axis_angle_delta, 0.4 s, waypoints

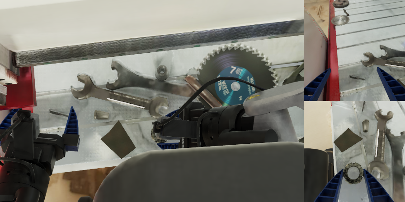R 192 -20 34, 7 63 -78, 99 -11 0, 43. L 251 223 100, 82 -12 -57, -15 -99 -1, 102. Camera 133 11 903, 15 -1 -99, -8 -100 0

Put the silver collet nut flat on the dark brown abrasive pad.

right position: -0.7 9.0 -0.1; rotation: 0.85 -0.05 0.53 1.4; gripper: 3.3
